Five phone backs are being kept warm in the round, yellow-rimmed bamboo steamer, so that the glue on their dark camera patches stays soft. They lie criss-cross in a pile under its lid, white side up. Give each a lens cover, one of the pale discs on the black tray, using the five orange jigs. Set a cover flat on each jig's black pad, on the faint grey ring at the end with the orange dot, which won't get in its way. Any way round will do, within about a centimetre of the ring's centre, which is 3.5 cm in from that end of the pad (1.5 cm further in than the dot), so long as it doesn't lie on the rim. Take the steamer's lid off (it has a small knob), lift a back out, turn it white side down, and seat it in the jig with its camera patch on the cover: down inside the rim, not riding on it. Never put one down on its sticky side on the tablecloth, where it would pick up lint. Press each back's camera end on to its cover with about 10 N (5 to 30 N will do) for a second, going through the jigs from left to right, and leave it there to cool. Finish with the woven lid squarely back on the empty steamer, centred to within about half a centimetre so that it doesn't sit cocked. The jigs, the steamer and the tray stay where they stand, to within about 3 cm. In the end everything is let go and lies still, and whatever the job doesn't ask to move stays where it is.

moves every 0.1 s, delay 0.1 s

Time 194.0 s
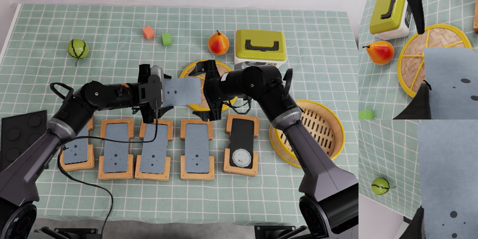C567 R509661338452581534512544411094 L494662341568560541508550414073

R496501506504506496500 L501500498
R496502508504504498500
R495504508504503499500
R495504508504503499500
R496502506503502500500
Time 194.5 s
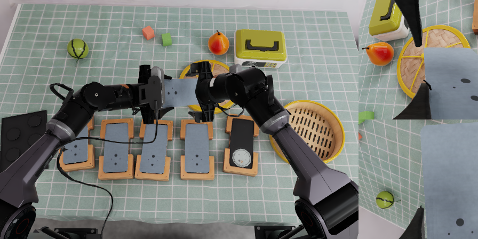C567 R508662340459582539509547412094 L494662340569560541507550414073

R499502504
R500501503
R500501502
R500501502
R499501502
hold
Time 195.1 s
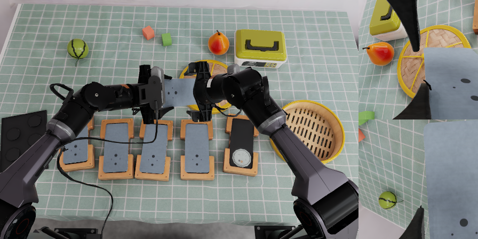C567 R507662340459582540509548413094 L494662340568560541507550414073

hold
hold
hold
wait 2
R498506504501501499500
R496510508502502498500
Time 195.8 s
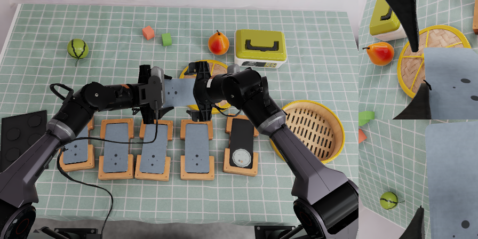C567 R507663341459582541508548413094 L494662340568560541507550414073

R497510508
R496510508
R496509507501501499500
R496508507
R497507506
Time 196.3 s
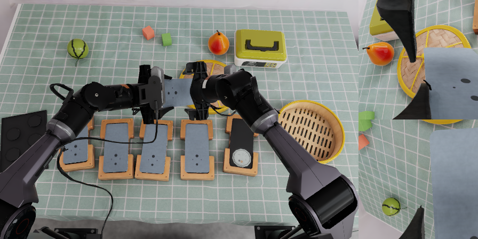C567 R506667344462582544507550414094 L494662340568560541507550414073

R497508505
R497506504501500499500
R497506503
R497506503
R498505503
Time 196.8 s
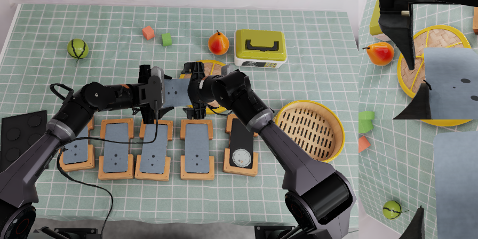C567 R505669346463581545508551414094 L494662340568560541507550414073

R498504502
R499502501
hold
hold
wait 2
R500500500500500500468
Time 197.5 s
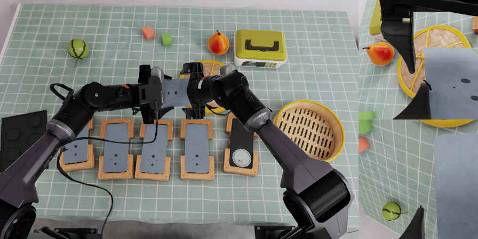C567 R504670346463582544508550414094 L494662340568560541507550414073

R500500500500500500468
R500500500500500500481
R500499500500500500490
R500500500500500500490
R500499500500500500490
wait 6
L500500499500500500518
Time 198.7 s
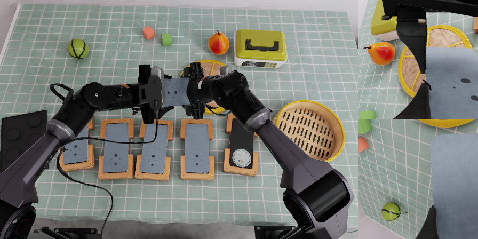C567 R504670346463582544508550414073 L494662341568560541508551414073

L500500499500500500518
L500500500500500500512
hold
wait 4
R507498497500499499490 L495496497
R513495494500498498490 L489491493
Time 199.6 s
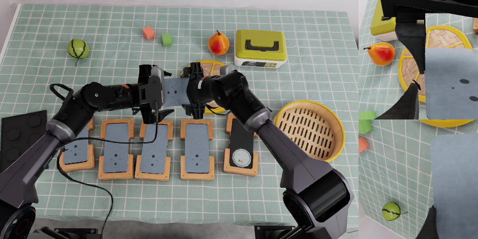C567 R504670346463582544508550414073 L494662340569560541507551414089

R520501490501492493490 L481486488499499500500
R527508487502488489490 L474482486
R529516486502484486490 L471493481495493500500
R529521485501482484490 L472505477492488500500
R529521486501482483490 L474518475488483500500
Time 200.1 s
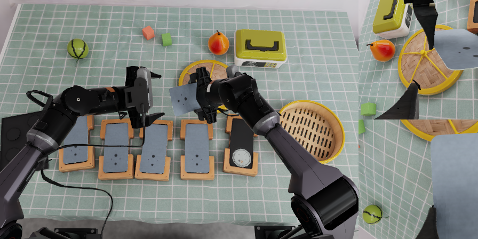C567 R513674342469586541530550418073 L486657333567561542512547412089

R529521486502482483490 L477523475487480500500
R529521486502482484490 L479524477488480499506
R531521486503481483490 L481523479489480499506
R531521487503481483490 L482521481490481499500
R531520488503481482490 L483519482491482500500
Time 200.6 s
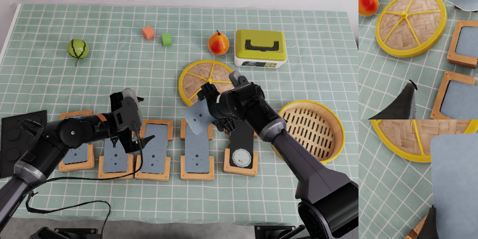C567 R524682335479591534560540431073 L478667321556569545535530411095

R530520489504481482490 L484518482491483500500
R530519490504481483490 L484518483492483500500
R530519490504481483490 L484517484492484499500
R530519491504482483490 L485517484492484499500
R529520490504481483490 L485516484492484499500
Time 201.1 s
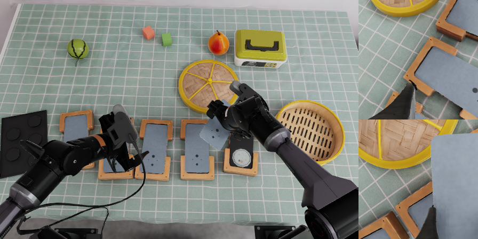C567 R535691330492594532584524451073 L471675311546576546554517417095

R529520491504481483490 L486517483492484499500
R529519491504481484490 L485518482492484500500
R529519491504481484490 L485519481491484500500
R527518492504483485490 L484519481491484500500
R522516493504486488490 L485517483492485500500
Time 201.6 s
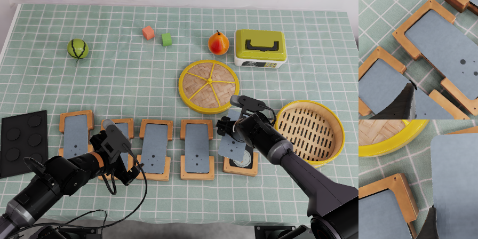C567 R546699325505594534597504475073 L465683303536582544571506430095

R516511496503490491490 L489512488494489500500
R511511498503493495490 L491509491496491500500
R507511500502496498490 L493507493497493500500
R506512500502497499490 L494507494497494500500
R505510500 L495505497498496501500
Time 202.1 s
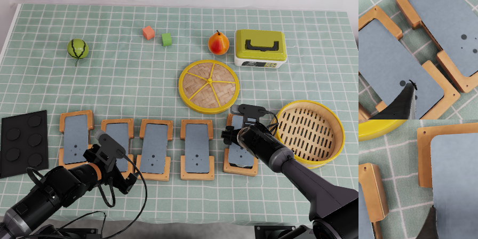C567 R550704324509592538599497484073 L462687297531585542580500440095

R504510500 L497502499
R504511500
R504511500
R505511499 L499500502
R505512499 L499500502
